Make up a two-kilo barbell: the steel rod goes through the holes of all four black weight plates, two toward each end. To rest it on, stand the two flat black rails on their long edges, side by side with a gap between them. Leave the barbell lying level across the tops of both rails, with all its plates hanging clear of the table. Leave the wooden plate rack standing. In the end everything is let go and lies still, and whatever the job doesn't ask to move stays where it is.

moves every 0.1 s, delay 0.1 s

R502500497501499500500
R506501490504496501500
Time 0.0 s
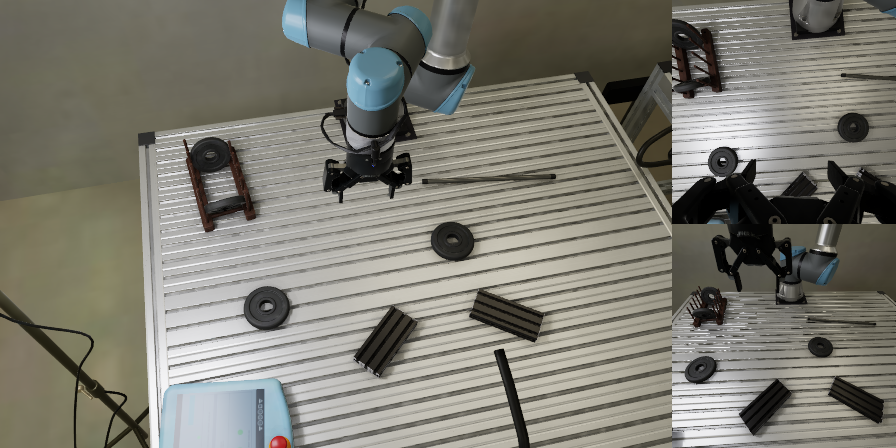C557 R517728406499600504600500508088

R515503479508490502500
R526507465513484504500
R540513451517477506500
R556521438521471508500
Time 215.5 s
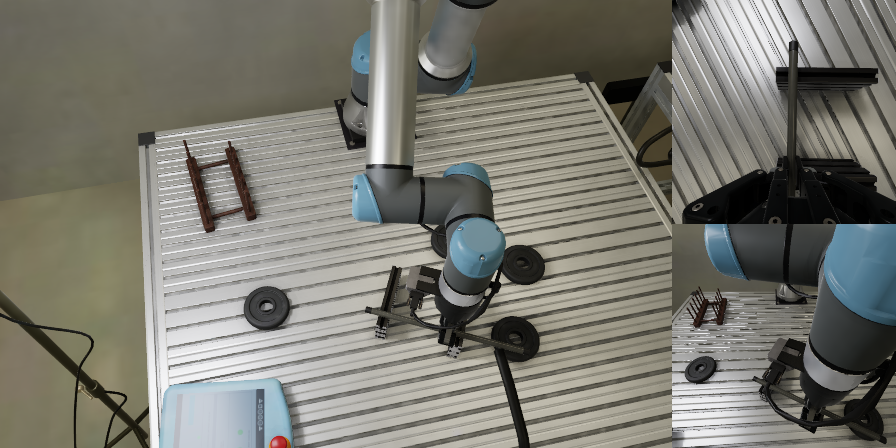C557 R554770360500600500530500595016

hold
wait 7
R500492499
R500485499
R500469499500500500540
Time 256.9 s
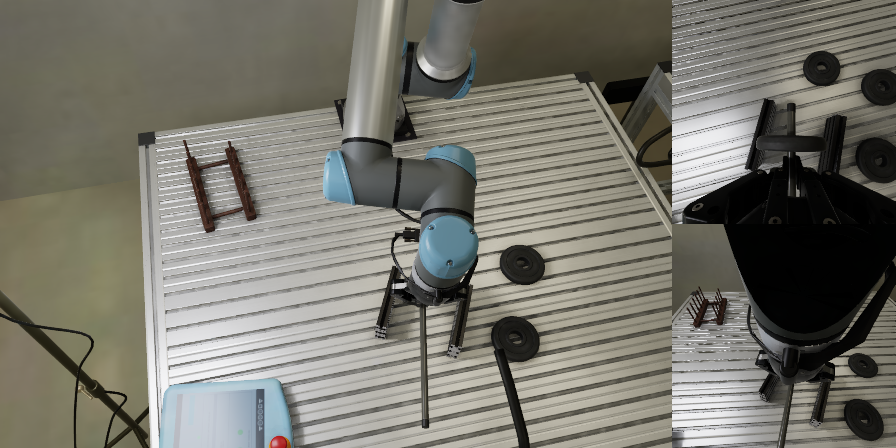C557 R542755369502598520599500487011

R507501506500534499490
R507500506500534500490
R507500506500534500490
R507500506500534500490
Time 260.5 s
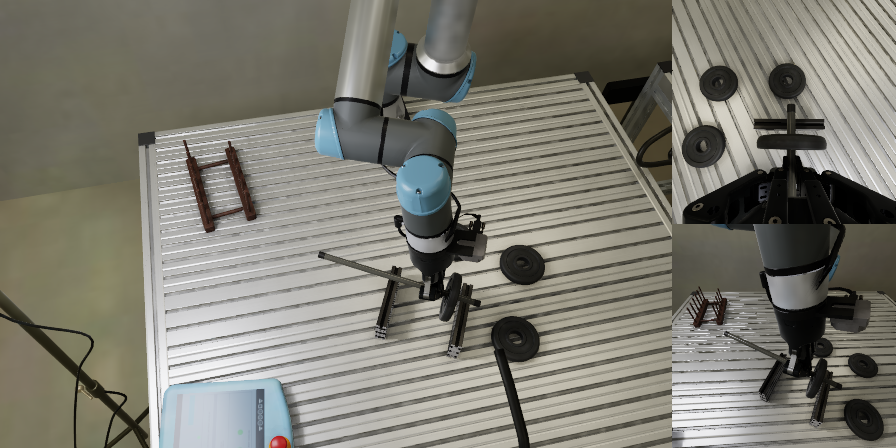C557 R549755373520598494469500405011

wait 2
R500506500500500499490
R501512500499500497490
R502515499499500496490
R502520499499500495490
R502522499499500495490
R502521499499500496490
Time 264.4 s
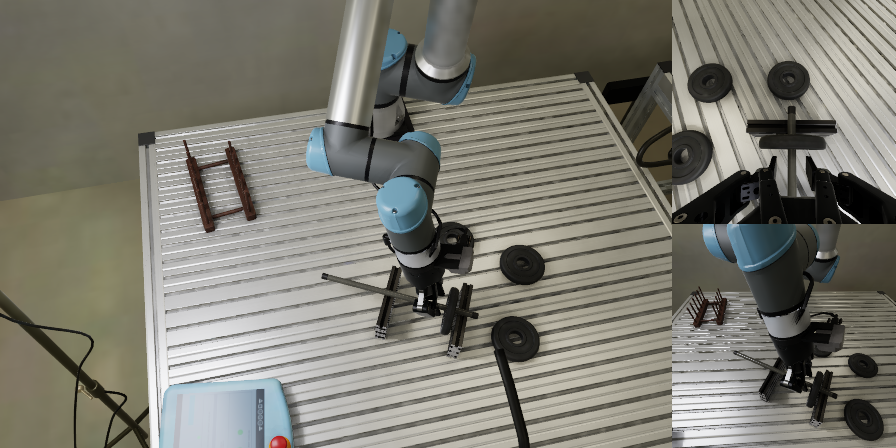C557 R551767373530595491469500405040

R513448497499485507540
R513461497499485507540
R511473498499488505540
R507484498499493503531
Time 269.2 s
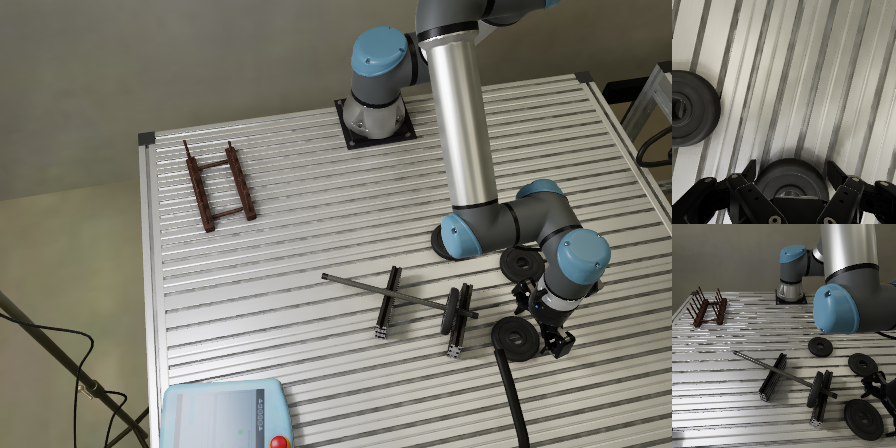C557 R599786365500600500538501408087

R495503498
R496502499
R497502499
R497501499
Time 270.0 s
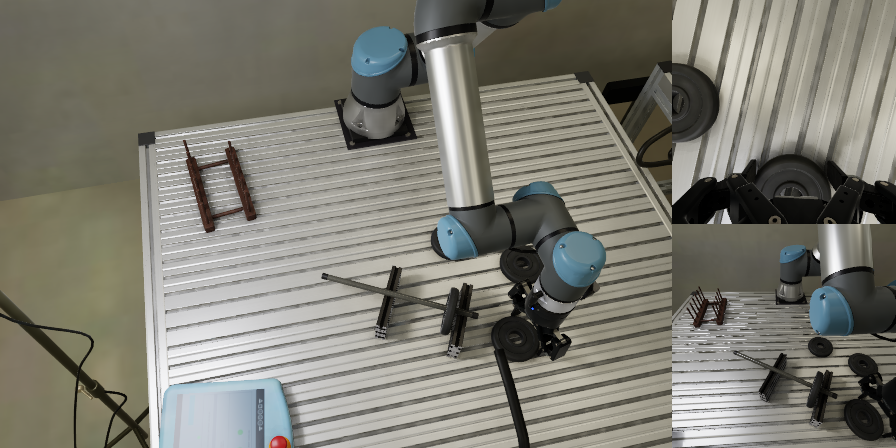C557 R597787364500600500538500408087

hold
R500500500500500500491
R500500500500500500491
R500500500500500500491
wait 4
R500496500
R500491500
R500480500
R500468500
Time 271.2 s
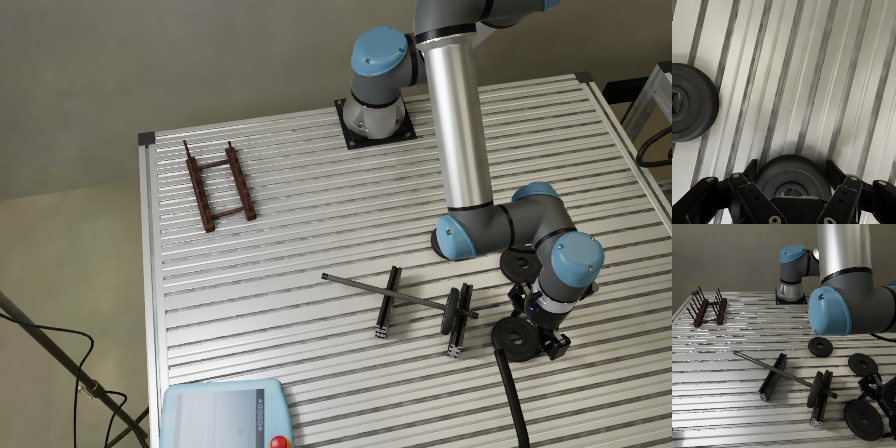C557 R597787364500600501538501408085

R495455500499502494490
R490447501500504489490
R485442503500506483490
R480440505501507480490
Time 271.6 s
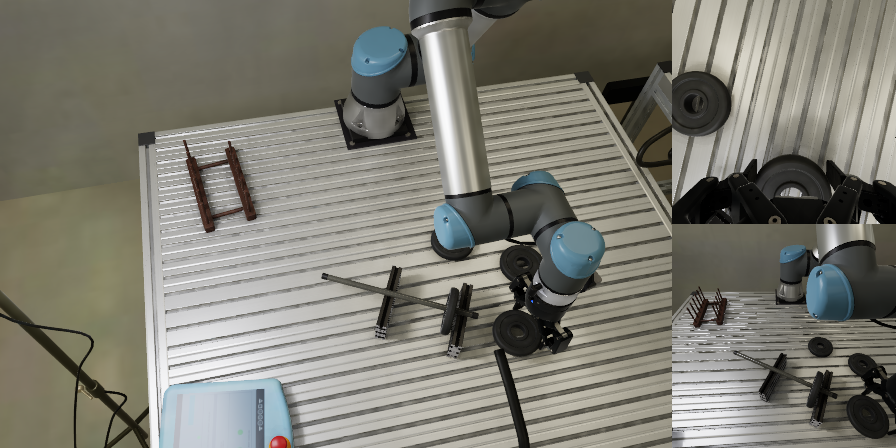C557 R596778364504600501537499407085

R476438506501508478490
R474437507501508477490
R471437508501509477490
R468437509501509477490
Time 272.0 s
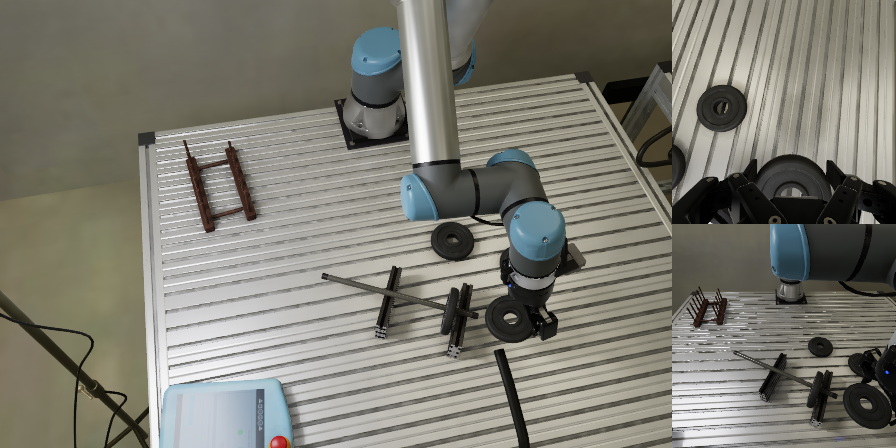C557 R590764366522598501530494405085

R465437509501509477490
R463437510500508476490
R460436510500508476490
R458436511500508476490
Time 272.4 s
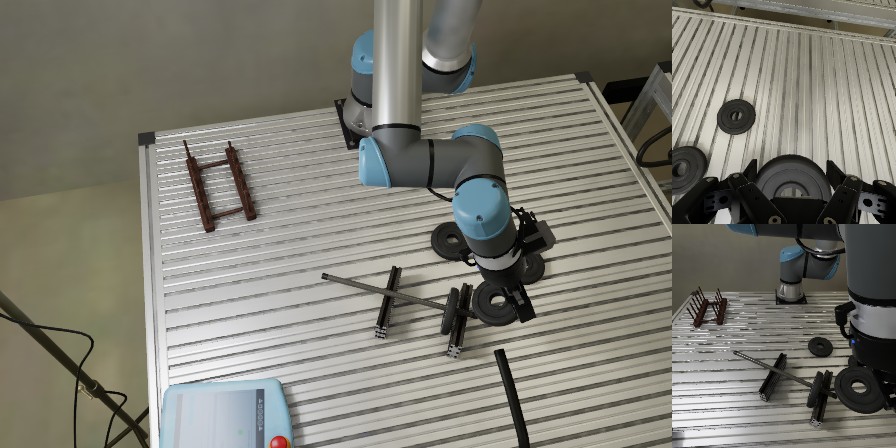C557 R582750368540591499522490403085

R455436512501508476490
R453436512501509477490
R450436513501509477490
R448436513501509477490
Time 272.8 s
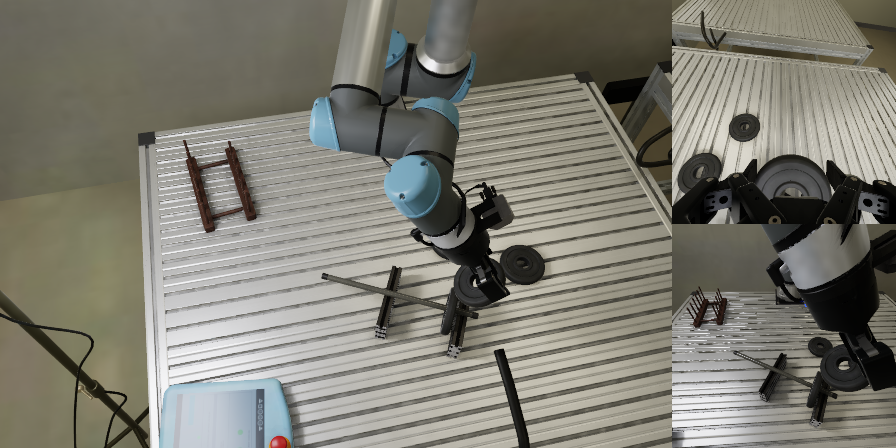C557 R571735371558582497513487402085

R460450509500507482490
R473465506500505488490
R485478503499503493490
R493487502499501497490
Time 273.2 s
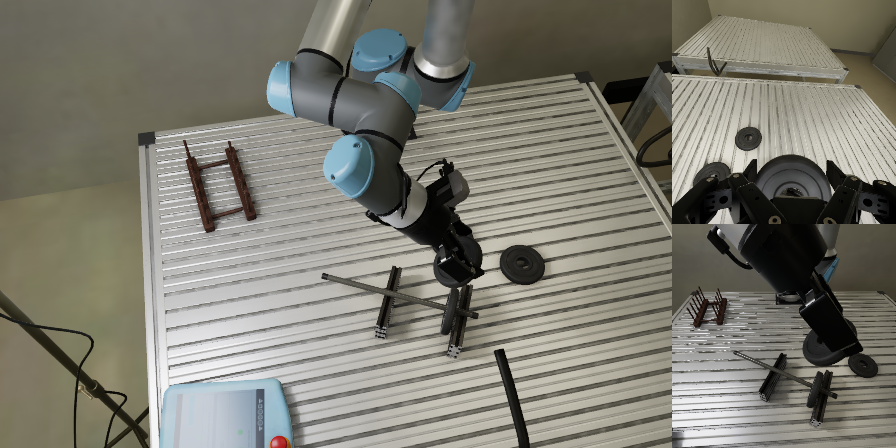C557 R561724374570571493505486401085

R497492501
R499495500
R499496500
R500498500
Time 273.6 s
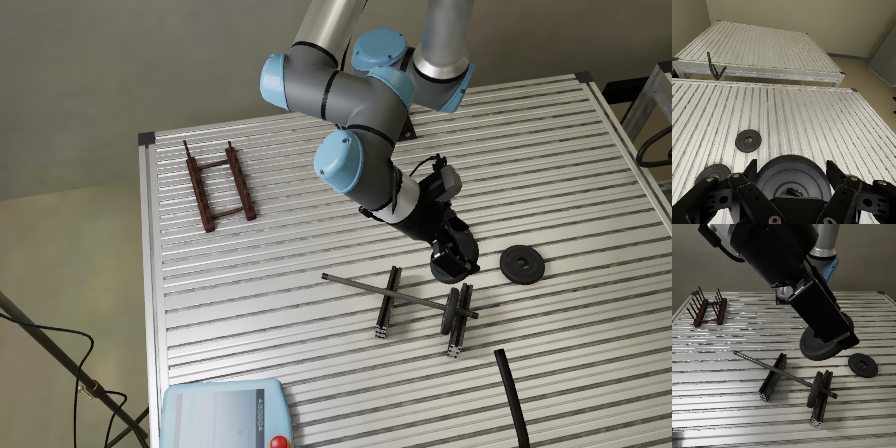C557 R560722374571570492504486401085

hold
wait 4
R496504499501500499490
R482512498503501497490
R461524497506501494490
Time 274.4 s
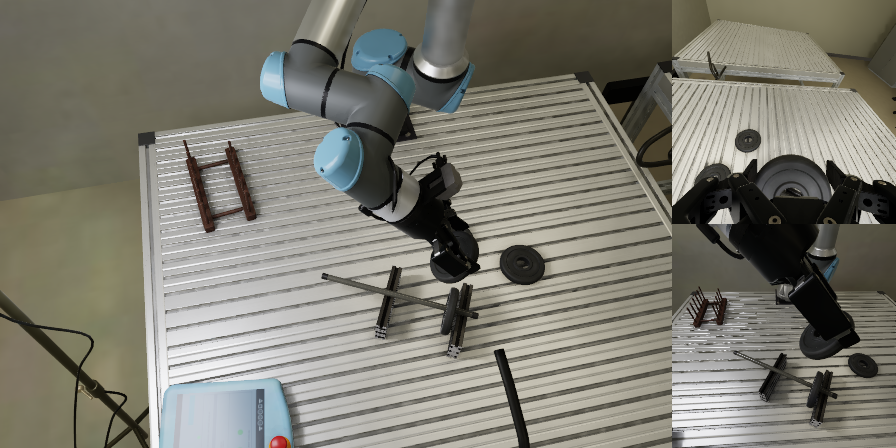C557 R560721374571570492504485401085

R435536497509502490490
R412547501511503485490
R392554507512505479490
R412544508510505482490
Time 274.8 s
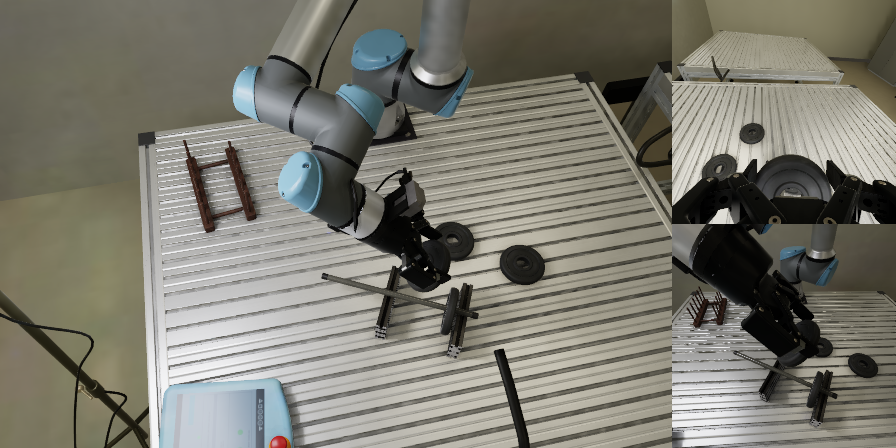C557 R546729374576565496502491400085

R403545516509507477490
R396544524507509473490
R385544532504512468490
R407533528502510473490
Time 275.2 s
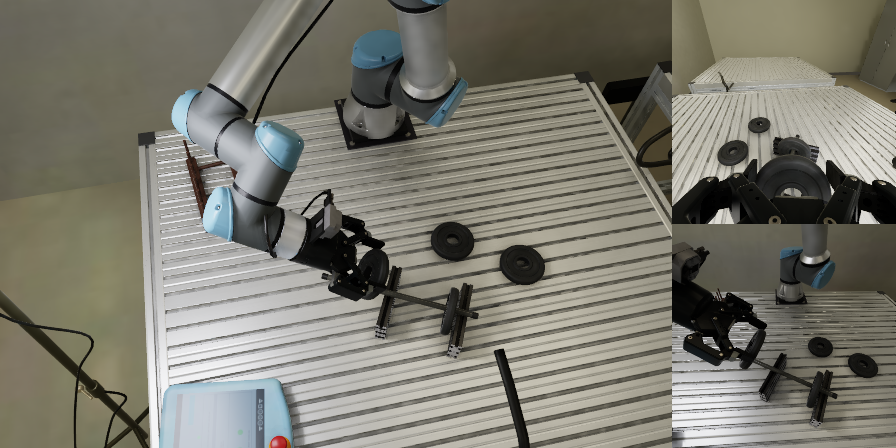C557 R522740378586551496496499400085

R406530534499512471490
R407526538497515470490
R405523542495517468490
R409520543493518469490
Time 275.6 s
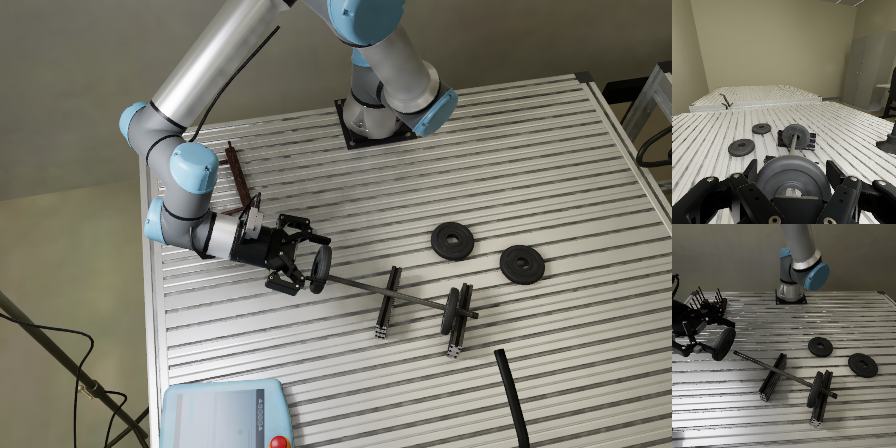C557 R499748386595528487486502401085

R421516539492517473490
R441511531493514480490
R461507521495510487490
R477504513497506492490
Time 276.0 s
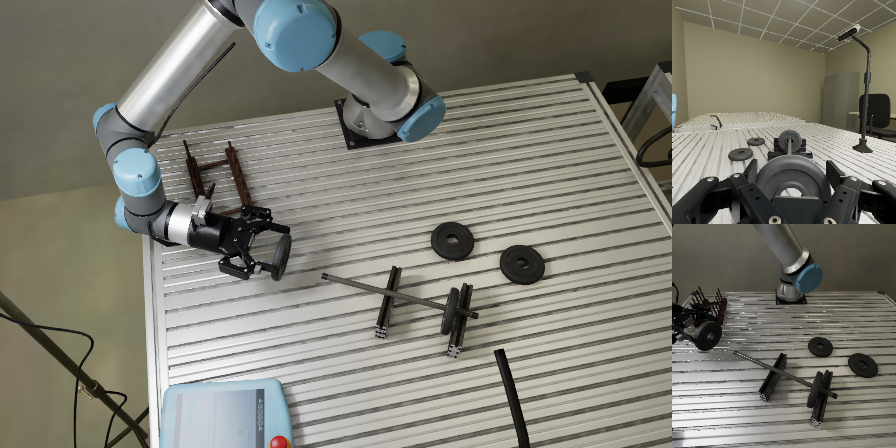C557 R480752395596506473473500404085

R488502507499503495490
R494501504500502497490
R497500502
hold
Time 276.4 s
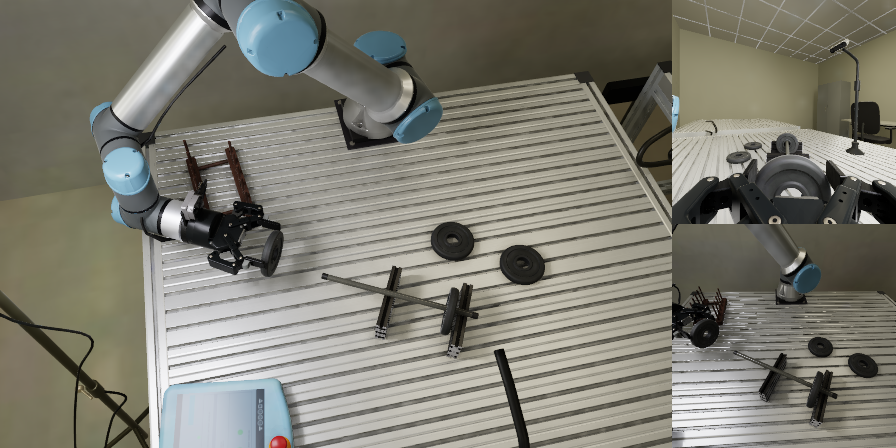C557 R476753397595501469469500405085

hold
hold
hold
hold
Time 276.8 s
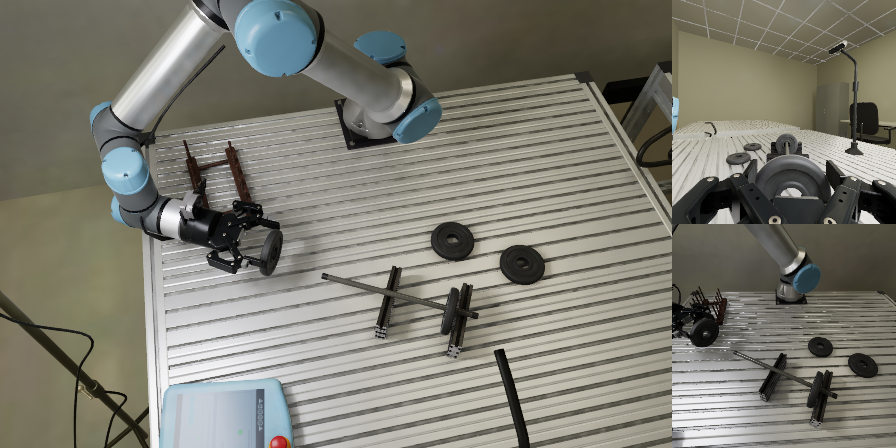C557 R475753398595500468468500405085

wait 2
R506502498
R512505496
R516506495
R519507494
R520507493
R520507493500499501490
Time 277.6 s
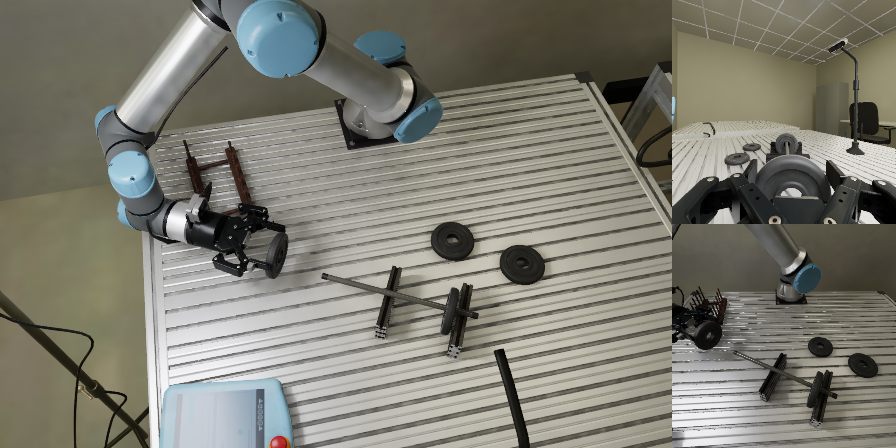C557 R479754397595499468468501405085

R521507493
R521507493
R521507493
R521507493
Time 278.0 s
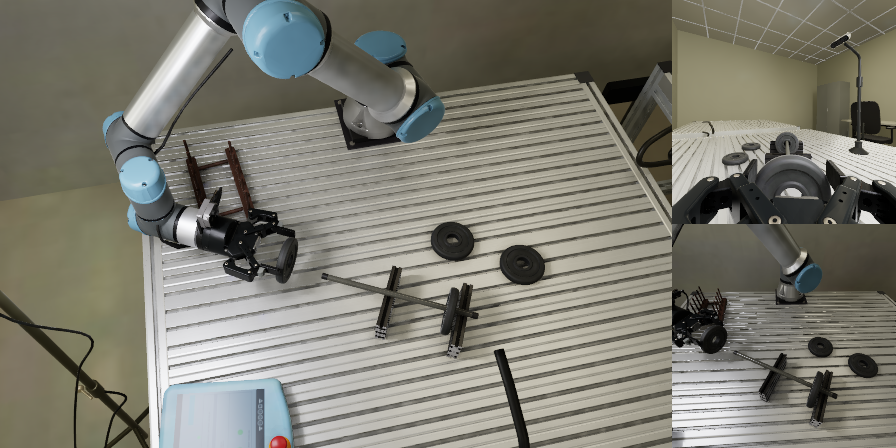C557 R483756395595500469469501405085

R521507493
R521507493
R521507493
R522507493
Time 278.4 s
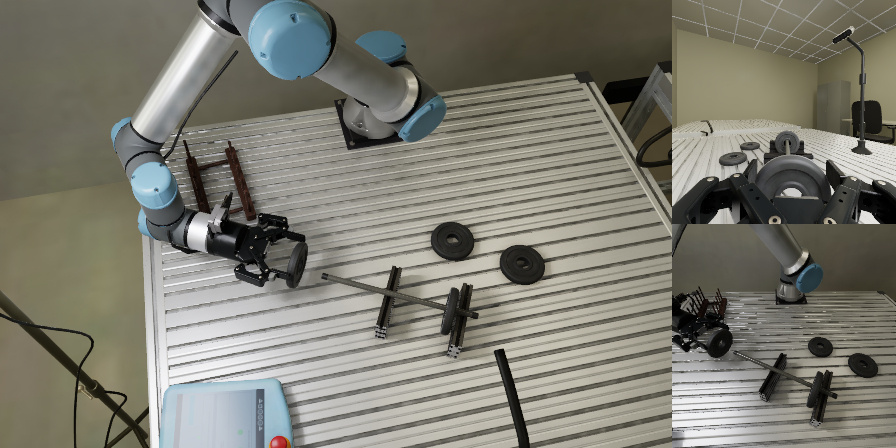C557 R488758393595500469469501405085

R521507493
R521507493
R522507493
R521506493
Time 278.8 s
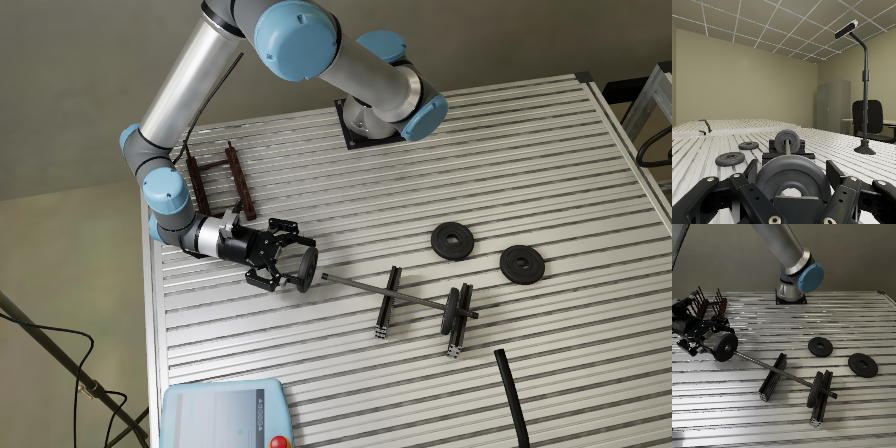C557 R493760392595500469469501405085

R522504493
R522502492
R522501493
R522500493
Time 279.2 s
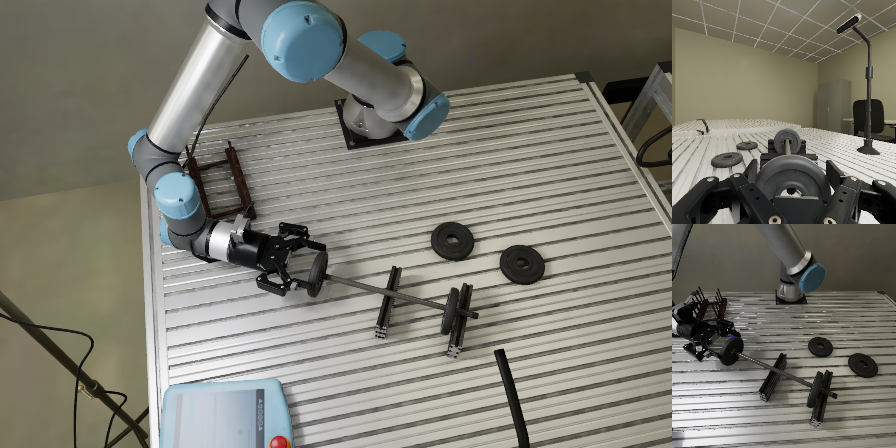C557 R498762390595500469469501405085

R523499493
R522499493
R523499493
R523499493
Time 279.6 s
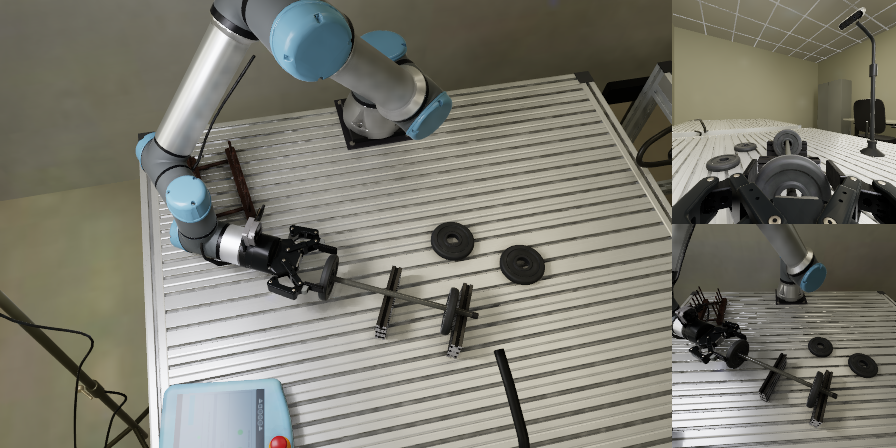C557 R504762388595500469469501405085

R522499493
R522499493
R521499493
R518500494
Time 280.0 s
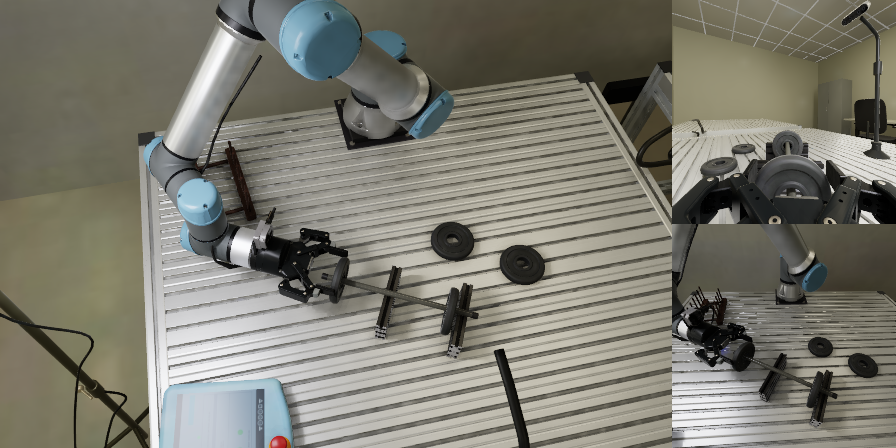C557 R509762386595500469469501405085

R515501495
R511502496
R507503498
R504503499
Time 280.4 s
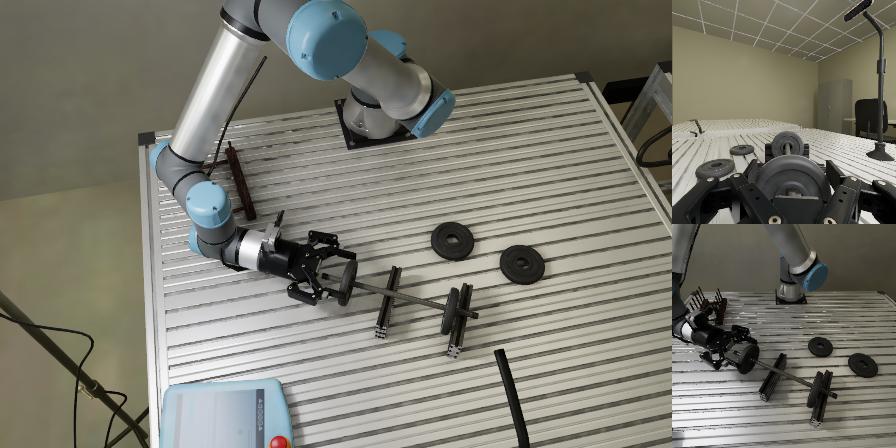C557 R513762385595500469469501405085

R502503499
R501502499
R501502500
R501501500499499500514
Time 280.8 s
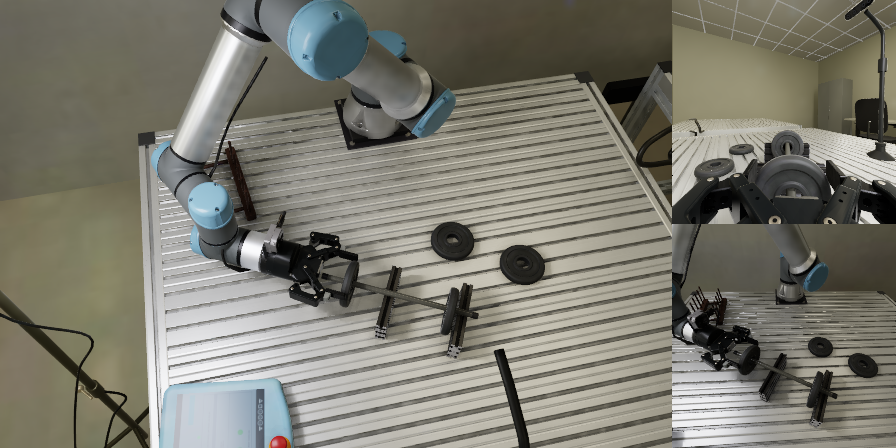C557 R513763385595500469469501405085

hold
hold
hold
hold
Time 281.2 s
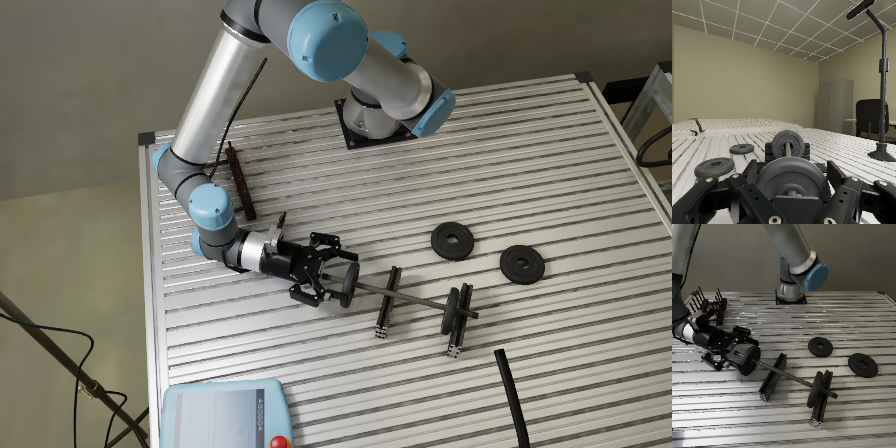C557 R514763385595500470470500405087

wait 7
R499495500
R497489501
R488473503
R479457506
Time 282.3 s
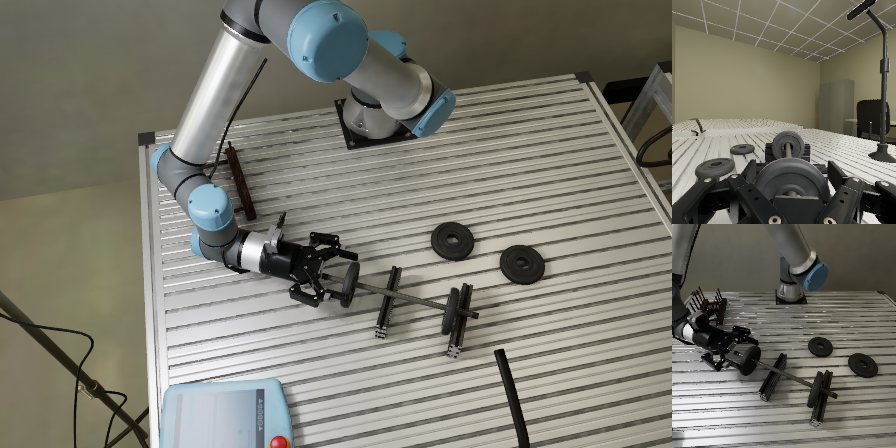C557 R514762385595500470470500405088

R484449505494494503460
R492445503489488504460
R502444501483483506460
R511444499480479507490
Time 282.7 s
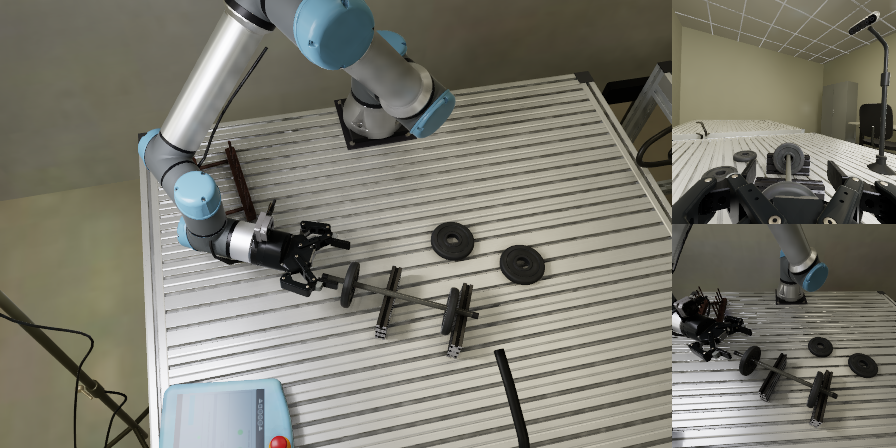C557 R510751386596500474474496404079

R516444498478477507469
R520444497477476507485
R523445496476475507493
R526445495476475507493
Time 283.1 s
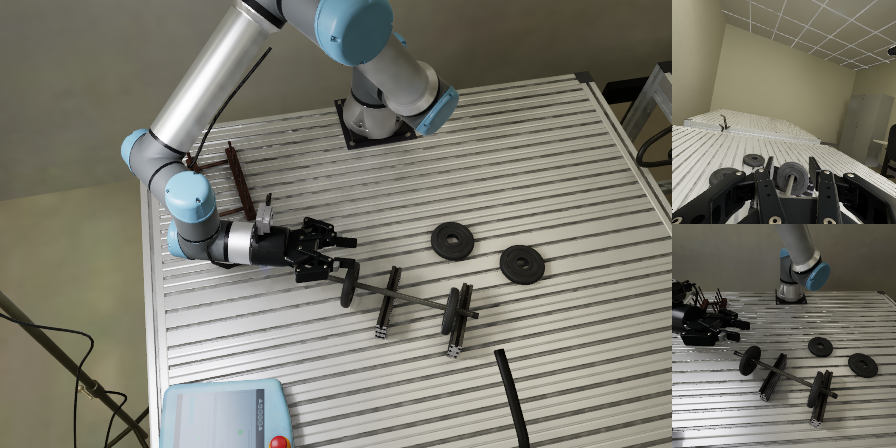C557 R513738385600503491492479403044

R529445494476475507500
R531445493476475507500
R524458495482481505500
R517471497487487504500
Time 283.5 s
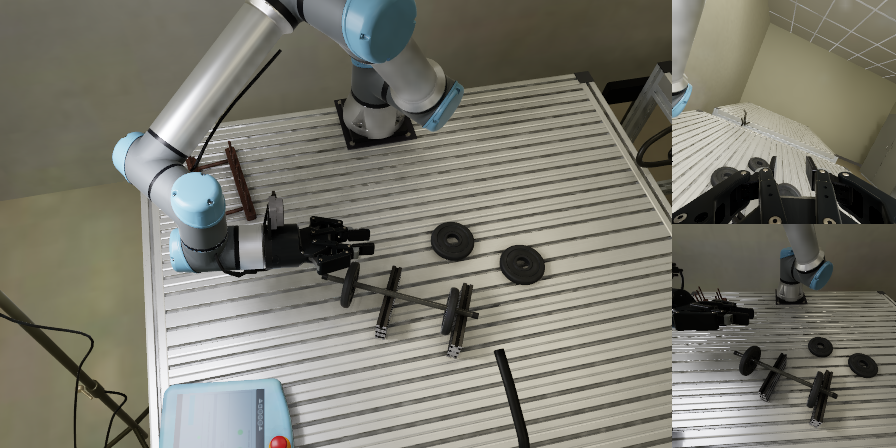C557 R520726384599509511514460409040

R510483498493493502500
R505490499496496501500
R503494500
R502496500
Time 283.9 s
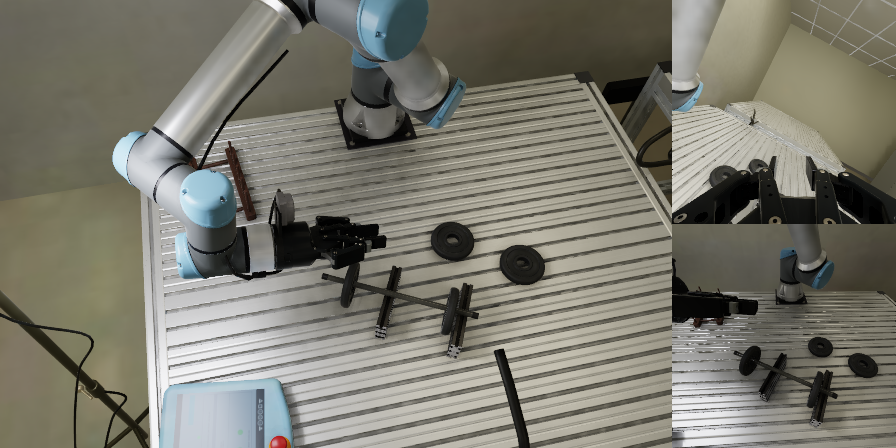C557 R523720383598513518522454414040

R501498500
hold
hold
hold
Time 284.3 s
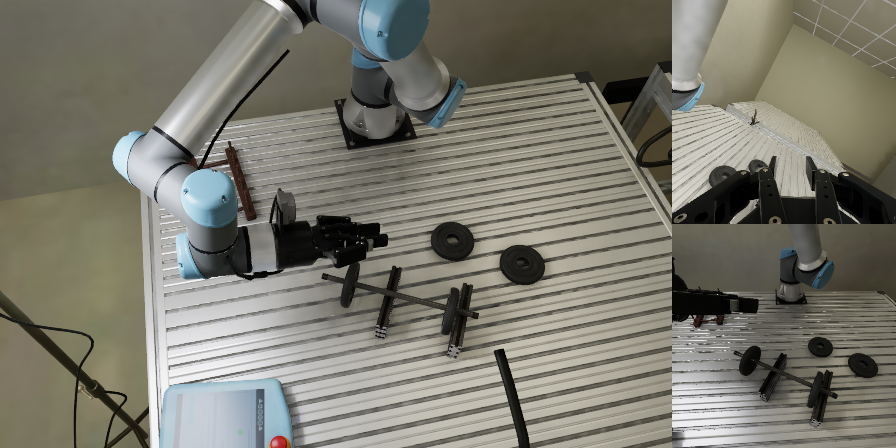C557 R523720383597513519523453415040

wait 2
R500502501499500501500
R503506503496498502500
R507512506491495504500
R512520510485490506500
R516528514478485508500
R519536517472480509500
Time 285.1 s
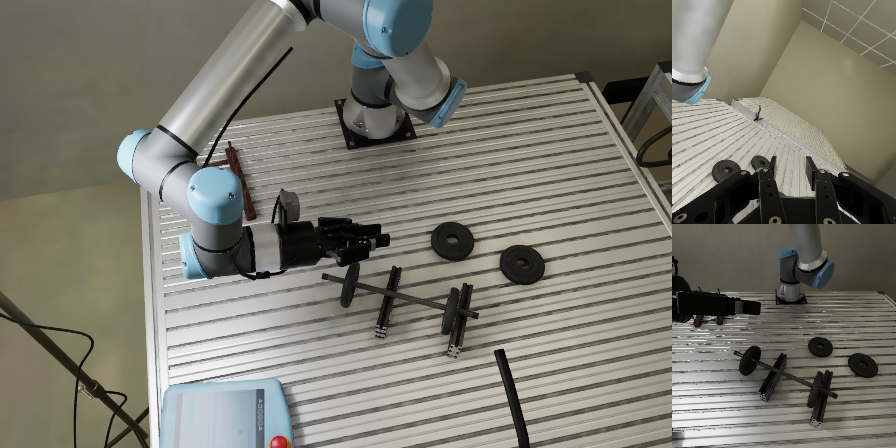C557 R524722384596518522528448419040

R520543518467476511500
R521549519462471512500
R519554517458467513500
R517557515455463514500
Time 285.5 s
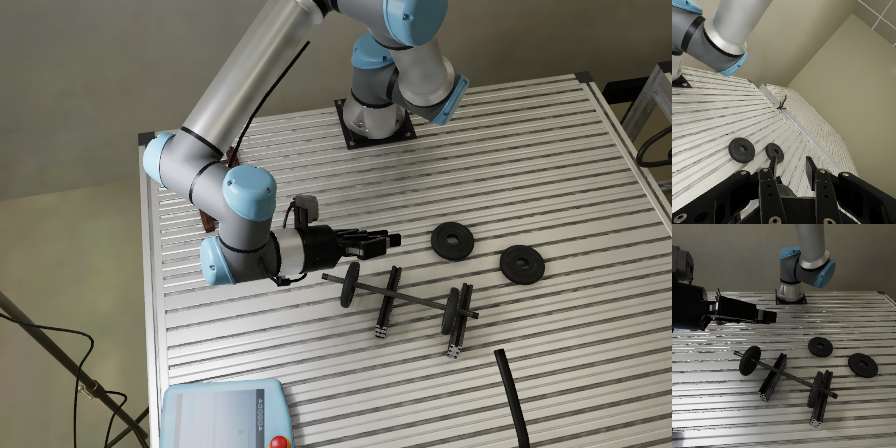C557 R529732388588534532547433442040

R514558511453460515500
R511557506453457516500
R508555501453455516500
R505550495454453517500
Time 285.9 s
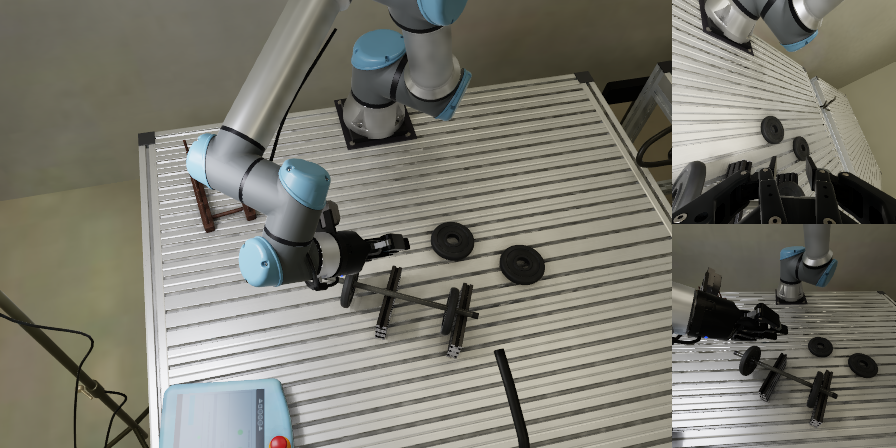C557 R533746391570559540567427488040

R503545489455452517500
R502537484457452518500
R502530480459452518500
R502522477462454519500
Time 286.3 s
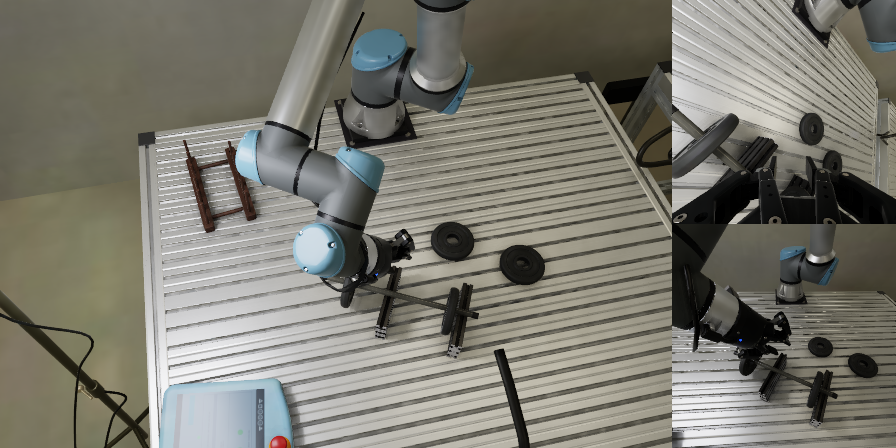C557 R534757389544582536571444542040

R502514476465457518500
R502507476468460518500
R503501477472464517500
R503497479476469516500
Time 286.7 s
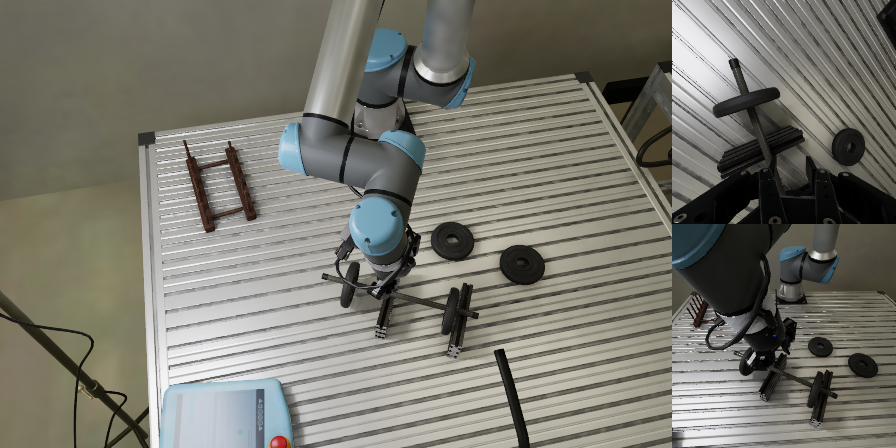C557 R534762384519596520555473579040

R504495482480474514500
R504494486484479511500
R503495490488485508500
R502496494493490505500
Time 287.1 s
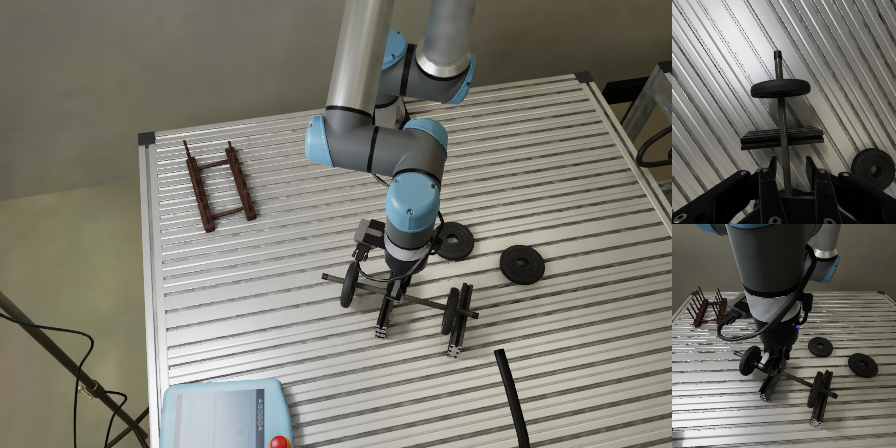C557 R535761379504600505538494592040

R501498497496494503500
R501499499498497502500
hold
hold
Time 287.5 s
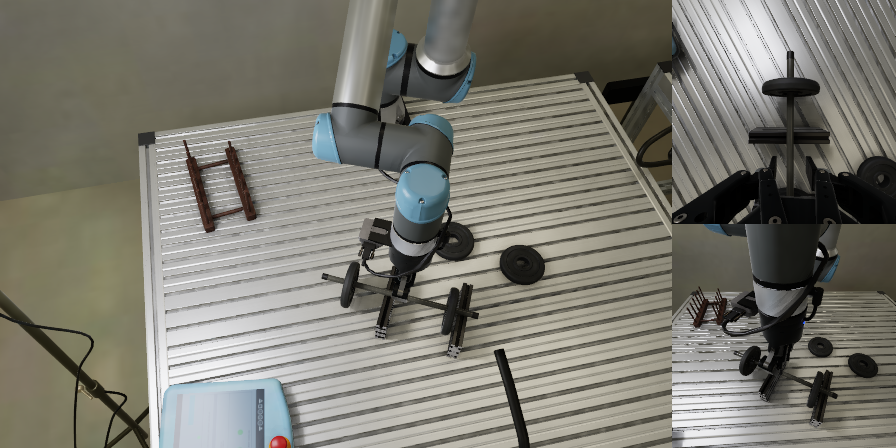C557 R535760378500600500532500595040

hold
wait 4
R500506500
R500512500
R500513500
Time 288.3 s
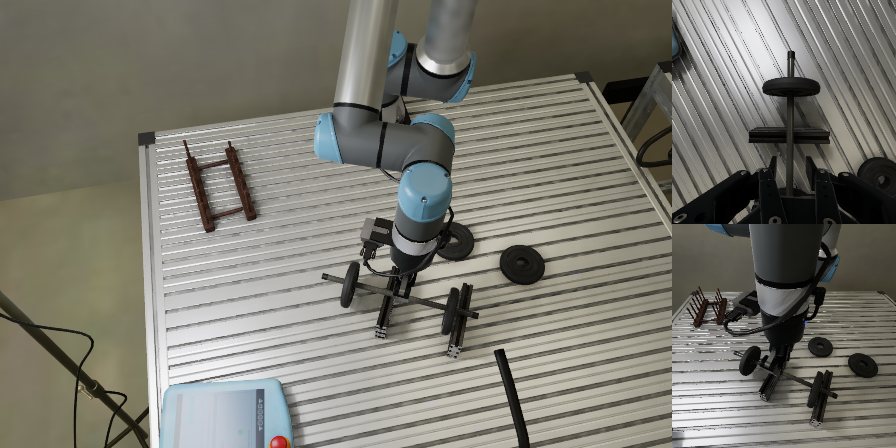C557 R535760378500600500531500595040

R500518500
R500520500
R500518500
R500518500
